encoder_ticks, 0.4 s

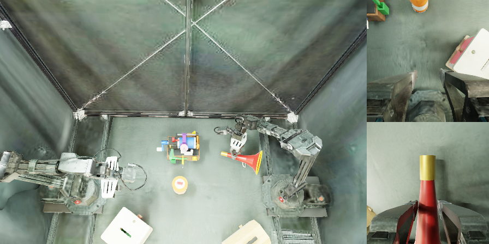R joints -58 15 27 24 71 -42, 190 -249 41, -50 13 -86, 75 -43 -50, 28. L joints -1 -41 36 1 76 -2, 1 254 237, 0 -30 -95, -100 -1 0, 32. Camera -229 12 1245, 45 0 -89, 2 -100 1
1393,2223,2355,2317,2852,1576,28,2033,1585,2460,2056,2912,2021,32

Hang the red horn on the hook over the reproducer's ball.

1334,2318,2305,2409,2936,1506,0,2033,1585,2460,2056,2912,2021,32
